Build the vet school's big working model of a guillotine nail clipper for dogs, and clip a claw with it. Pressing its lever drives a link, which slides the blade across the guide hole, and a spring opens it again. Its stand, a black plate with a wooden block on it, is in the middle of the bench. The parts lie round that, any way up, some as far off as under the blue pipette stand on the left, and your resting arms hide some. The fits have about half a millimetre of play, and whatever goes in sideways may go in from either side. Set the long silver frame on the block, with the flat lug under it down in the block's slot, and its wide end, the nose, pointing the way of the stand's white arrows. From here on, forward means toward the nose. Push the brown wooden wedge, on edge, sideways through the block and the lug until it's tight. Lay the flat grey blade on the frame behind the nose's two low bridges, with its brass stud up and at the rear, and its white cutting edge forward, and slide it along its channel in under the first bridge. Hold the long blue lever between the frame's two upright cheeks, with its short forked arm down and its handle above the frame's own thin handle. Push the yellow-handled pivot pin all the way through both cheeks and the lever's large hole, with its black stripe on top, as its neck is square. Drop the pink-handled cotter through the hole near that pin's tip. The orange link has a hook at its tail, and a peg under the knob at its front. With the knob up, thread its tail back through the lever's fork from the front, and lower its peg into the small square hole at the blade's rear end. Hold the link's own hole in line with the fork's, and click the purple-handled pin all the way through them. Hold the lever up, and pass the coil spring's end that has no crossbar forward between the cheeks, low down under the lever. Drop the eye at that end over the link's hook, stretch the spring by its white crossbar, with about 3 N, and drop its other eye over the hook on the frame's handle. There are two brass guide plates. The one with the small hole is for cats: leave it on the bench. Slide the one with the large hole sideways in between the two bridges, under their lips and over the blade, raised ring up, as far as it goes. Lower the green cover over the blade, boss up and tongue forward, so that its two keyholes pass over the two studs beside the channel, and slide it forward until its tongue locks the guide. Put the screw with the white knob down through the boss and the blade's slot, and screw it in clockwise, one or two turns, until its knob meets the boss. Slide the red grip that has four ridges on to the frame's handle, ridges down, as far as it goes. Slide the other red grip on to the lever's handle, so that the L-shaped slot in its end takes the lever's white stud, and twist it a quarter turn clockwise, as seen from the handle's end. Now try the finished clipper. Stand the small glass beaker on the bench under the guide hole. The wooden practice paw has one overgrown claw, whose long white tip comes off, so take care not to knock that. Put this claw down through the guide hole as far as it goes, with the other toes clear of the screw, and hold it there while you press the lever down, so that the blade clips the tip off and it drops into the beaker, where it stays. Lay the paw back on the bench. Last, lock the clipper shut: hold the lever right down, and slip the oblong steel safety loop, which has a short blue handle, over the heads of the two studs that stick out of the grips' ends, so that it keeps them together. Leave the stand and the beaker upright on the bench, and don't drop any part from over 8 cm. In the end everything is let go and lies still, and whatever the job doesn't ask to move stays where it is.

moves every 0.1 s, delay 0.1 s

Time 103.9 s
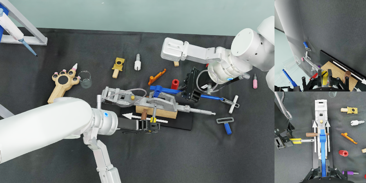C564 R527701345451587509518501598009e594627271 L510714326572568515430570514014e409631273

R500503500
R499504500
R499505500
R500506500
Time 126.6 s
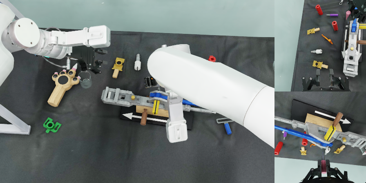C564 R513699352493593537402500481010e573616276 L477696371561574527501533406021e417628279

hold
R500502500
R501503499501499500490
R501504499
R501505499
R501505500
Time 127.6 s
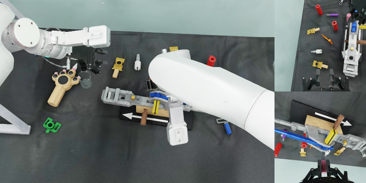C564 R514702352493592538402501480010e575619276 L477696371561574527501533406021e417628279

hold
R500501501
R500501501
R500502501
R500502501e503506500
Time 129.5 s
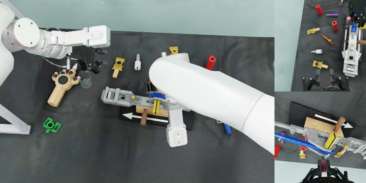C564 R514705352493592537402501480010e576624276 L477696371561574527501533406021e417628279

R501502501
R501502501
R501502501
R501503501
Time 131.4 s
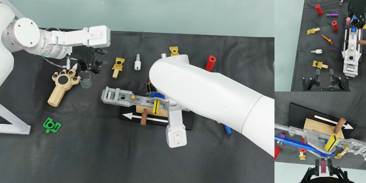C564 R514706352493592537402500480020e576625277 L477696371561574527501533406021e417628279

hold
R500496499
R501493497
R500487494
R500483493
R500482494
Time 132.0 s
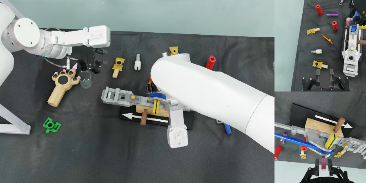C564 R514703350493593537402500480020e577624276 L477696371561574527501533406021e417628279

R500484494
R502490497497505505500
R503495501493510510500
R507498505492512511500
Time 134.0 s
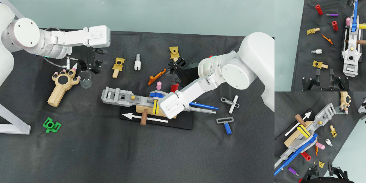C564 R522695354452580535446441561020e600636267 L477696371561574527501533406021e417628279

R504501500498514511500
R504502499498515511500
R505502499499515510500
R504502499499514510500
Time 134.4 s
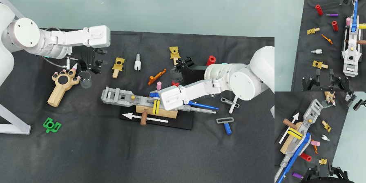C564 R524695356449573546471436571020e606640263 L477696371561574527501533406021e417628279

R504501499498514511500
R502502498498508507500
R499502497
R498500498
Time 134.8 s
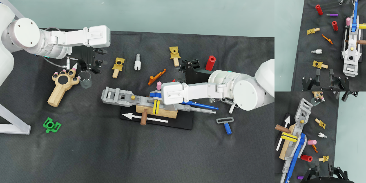C564 R526695356449568552490434575020e609644259 L477696371561574527501533406021e417628279

R498500499
R498500499
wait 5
R502500500500506504500
R504500501499513508500
R506502501498515510500
R506502501498514510500
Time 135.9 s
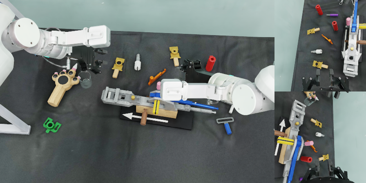C564 R526694356450564558505435575020e610647258 L477696371561574527501533406021e417628279

R507503501497514510500
R506503501497515510500
R506503501497515509500
R505503500496515509500
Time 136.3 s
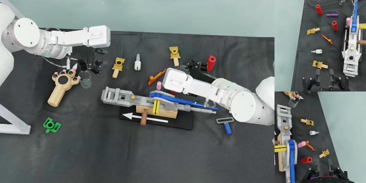C564 R529695358455559567531440573020e611653255 L477696371561574527501533406021e417628279

R505502502495515509500
R503502501495515509500
R504503502495515508500
R502504501494514508500
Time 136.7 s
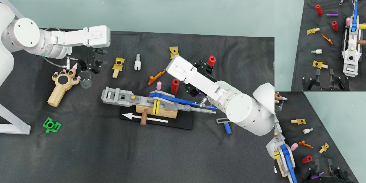C564 R532695359464558573555450567020e609659253 L477696371561574527501533406021e417628279

R503503502494515507500
R504503502494515507500
R503505502493515506500
R504507503492516506500
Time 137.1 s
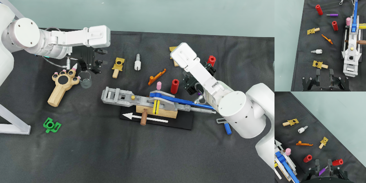C564 R534696360476562575574461556020e602667253 L477696371561574527501533406021e417628279

R503508503492516506500
R504509503492516505500
R504511502492516505500 L509509501497494500500
R504512501492516505500e480502508 L518518502493487500500
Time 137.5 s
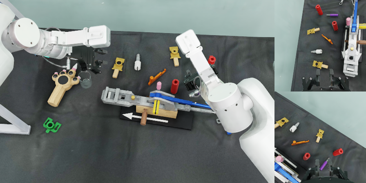C564 R537698361489568572587472539020e591674255 L477696371561575528504532405021e417629279

R506514502492516504500 L527523499492486500500
R509512504493516502500 L528524499492486500500
R505515501492516504500e474503506 L528524499492485500500
R505518501492516504500 L528524499492484500500
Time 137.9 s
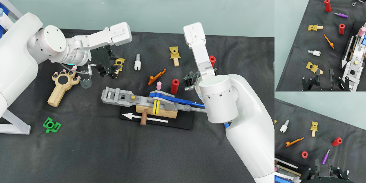C564 R540704361503577564597482517020e580677257 L488707372552579533528520406021e423632281

R507520501492517504500 L527522498492485500500
R505522499492517505500 L526520498492485500500
R505525497492516506500e491494507 L524518499492484500500
R506526497492516507500e499490509 L523517498492484501500
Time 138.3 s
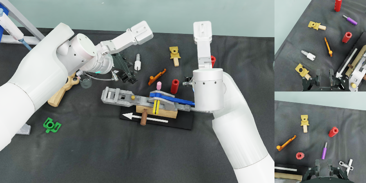C564 R542711361511583555599489497020e571678259 L497714372545582534548510413021e429636284

R514522500493514504500 L519515498493486501500
R509519500494511505500 L517511499495490500500
R506516499495509505500 L512509500496491500500
R505510499497505503500e509491506 L507506500497494500500
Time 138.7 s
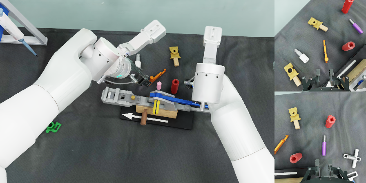C564 R545720360513589545598496480020e570675261 L504720371537586535563503423021e437640286

R504509501498503501500e512490507 L505505500498497500500
R510507504499503499500 L503505502
R506508503 L504505501499498500500
R504508502499502501500 L503505501
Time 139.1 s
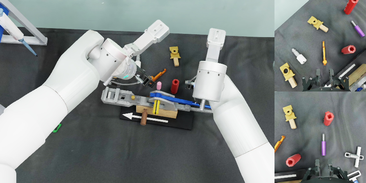C564 R546724360512590542597498476020e572673263 L506722371536587534567501426021e441642286

R504508501e506493504 L503504501499498500500
R504507502499502501500e507492505 L503504501
R508505503 L503504501500498500500
R506503502 L501503501
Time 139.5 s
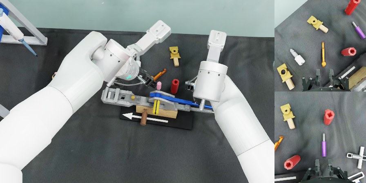C564 R546727361511591540597500474020e573671264 L507724371535587534569501427021e443643287

R503502501
R503501501
R503501501
R503501501
R503500500
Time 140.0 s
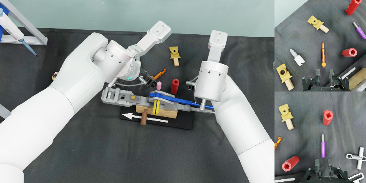C564 R547727361511591540597500474020e573671264 L507724372535587534569501428021e443644286

hold
hold
hold
hold
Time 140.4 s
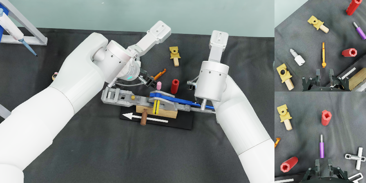C564 R547727361512591540596499474020e574671264 L507724372535587534569501428021e444644286

R500508504 L503507503
R500514507501500500500 L505513505499500499500
R502516506501500500500 L506515503
R501510503 L502510503
R502508502 L502508502
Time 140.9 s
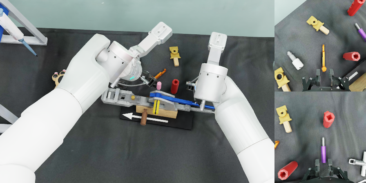C564 R547732363511590542597501474020e573670264 L509728373536587534570499428021e449646287

R501508504 L502507503
R501508503 L502508502
R501507503 L502507502
R501505502 L501505501
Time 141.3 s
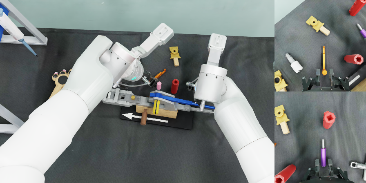C564 R548735365511590542597501474020e572669265 L510731374536587534570499428021e453648286

R501505501e502495503 L501505501
R501506502e501494504 L502506502
R505504503 L502505501
R503502501 L501502500
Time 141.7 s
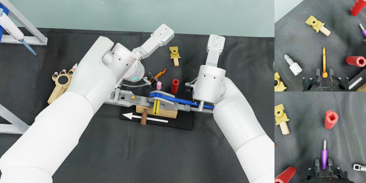C564 R548737366510590542597501474020e572668266 L511733375535587534570499428021e456649286

hold
hold
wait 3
R501500500500501500480 L499500500500500500479
R501500500500501500480 L499500500500500500479
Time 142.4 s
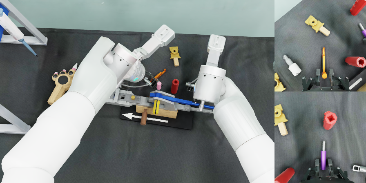C564 R548737366511590542596500474016e572667266 L511733375535587534570499428016e457649286

R500500500500500500489 L500500500500500500490
R500500500500500500489 L500500500500500500490
R500500500500500500489 L500500500500500500490
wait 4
R500491500 L498488500
R500482500 L496476500500502501490
R504471496 L484464500500508501490
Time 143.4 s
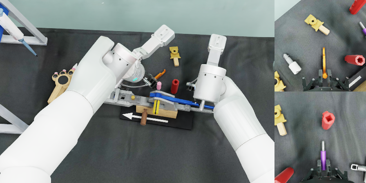C564 R548734365512591541596500473011e574668266 L510730374535588533569500427011e453646286

R510465492501498500490 L473461497500513502490
R518464484501497500490 L465465495500515504490
R523464478501497500490 L469469491500517505490
R523470476501497501490 L476477489500516504490
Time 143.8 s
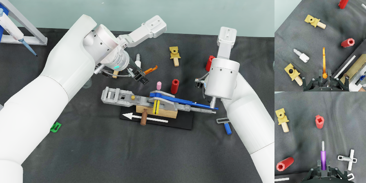C564 R553721360511591541597499476011e581669263 L500718371538590524553501415011e444637287

R520477477e547486489 L482482489500513504490
R517481479501498500490e551472493 L486486489500511504490
R523483477502497497490 L490488489500512503490
R519487472501497499490 L490490488500512503490
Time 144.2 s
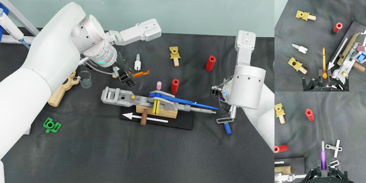C564 R560713350507591542598502479011e598665258 L494711366537592516535502406011e438630287

R515493470500497499490e536484482 L491492489500511502490
R510500470501497499490 L494493490500512502490
R504505467501497500490 L495496489500512503490
R501511466500497501490e524491479 L497496490500511503490
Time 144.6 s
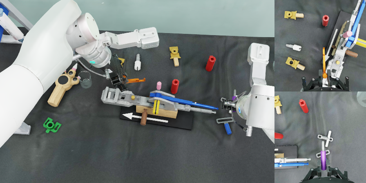C564 R564710338506590543598502482011e611660250 L491709361535593509517503401011e436627286

R495515467500496501490e520489484 L499498490500512502490
R492515469500495499490 L501499490500513502490
R488515471500495500490 L502501491499512503490
R483521479499493500490 L503501492499511503490
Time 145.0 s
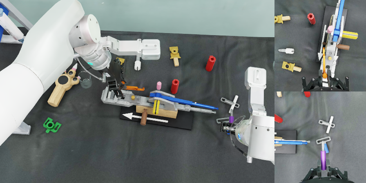C564 R561716325502590544599503489011e617659244 L490709356532595501496502400011e437625286

R481524486498491499490e498499503 L503501493500510502490
R480523489498492499490e497497507 L503501494500509502490
R489513496500495498490 L502500496500506502490
R491511501500496499490 L502499499
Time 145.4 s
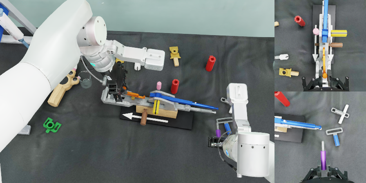C564 R554725321499590543600502499011e617659244 L491710353529596496484501401011e439625287

R492512503500496499490
R493512502499496499490
R494510501499497499490e496496507
R496508502499498499490e497494507
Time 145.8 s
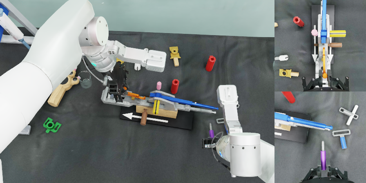C564 R551728322498590543600501504011e615660245 L491710353529596496483501401011e440625287

R497505503500498499490 Le504493500
R496505502500498500490 Le505493500
R496507501499498500490 L497500502
R497507502499498499490
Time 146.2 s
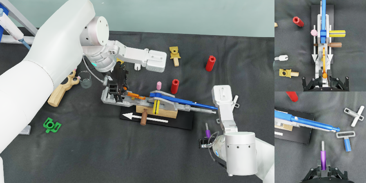C564 R550731323497591542600501506011e614659248 L491710353528596496483501401011e441623287

R498504501
R499502499
hold
hold
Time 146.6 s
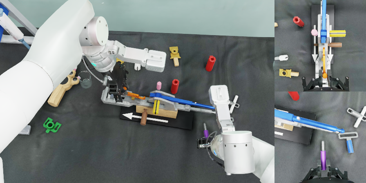C564 R549732324497591542600500508011e613660248 L491710353529596496483501401011e441623287

hold
hold
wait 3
R500503500502500500490
R500506501
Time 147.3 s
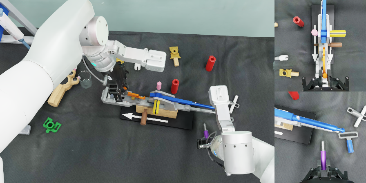C564 R549732324497590543600500508011e613660248 L491710353529596496483501401011e441623287

R499508498502500500490
R500507500
R499508498
R500508499
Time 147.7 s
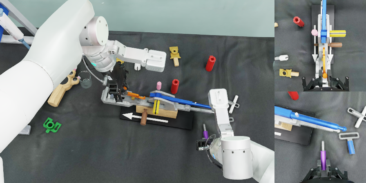C564 R549735324497589545600499508011e613661247 L491710353529596496483501401011e441623287

R500506500
R500505500
R500503500
R500503500
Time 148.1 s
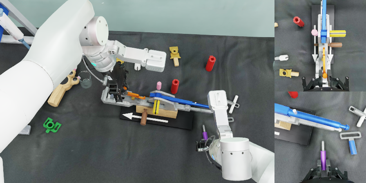C564 R549737324497589545600499508011e613662247 L491710353529596496483501401011e441623287

hold
hold
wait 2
R500501500501500500514
R500501500501500500509
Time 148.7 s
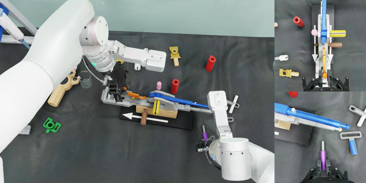C564 R549737324497589546600499508013e612662247 L491710353529596496483501401011e441623287

R500500498500500500506
hold
hold
hold
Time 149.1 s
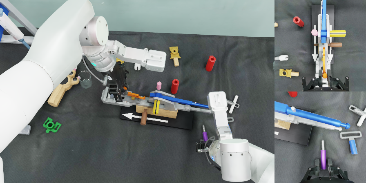C564 R549737324497589545600499508020e613662246 L491710353529596496483501401011e441623287

R500499500506500500500
R500498499513500501500
R499501494513500502500
R500503492512500502500
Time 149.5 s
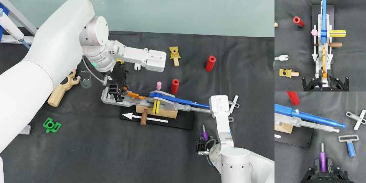C564 R549736325497582557600499507020e615663244 L491710353529596496483501401011e441623287

R500503494513499501500
R500504493513499501500
R500504493513500502500
R500504493513500502500
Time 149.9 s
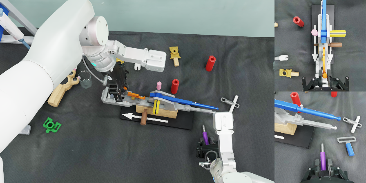C564 R549735324495568573600499507020e617665238 L491710353529596496483501401011e441623287

R500505493513500501500
R500506493512500501500
R502507495506500500500
R501507496
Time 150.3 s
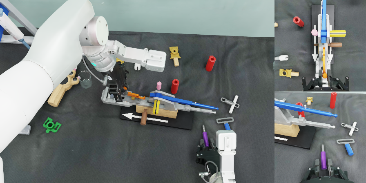C564 R549735323494553585600500507020e618668234 L491710353529596496483501401011e441623287

hold
hold
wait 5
R500500502
R500501504499500499500
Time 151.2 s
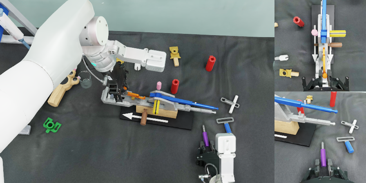C564 R549737322494552585600499507020e617668233 L491710353529596496483501401011e441623287

R500500503
R500499502
hold
hold
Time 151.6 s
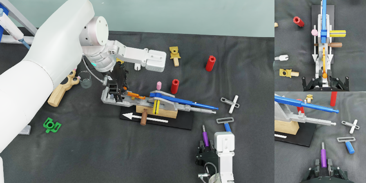C564 R549737323494553584600499507020e617669234 L491710353529596497483501401011e441623287

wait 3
R500499501500500500480
R500500501500500500480
R500500501500500500489
R500500500500500500489
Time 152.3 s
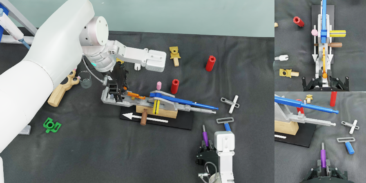C564 R549737323495553584600499507011e617668234 L491710353529596497483501401011e441623287

R500500500500500500489
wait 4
R500490500
R500481500
R495477500500501507490
R492480499500502513490
R491486498501502516490
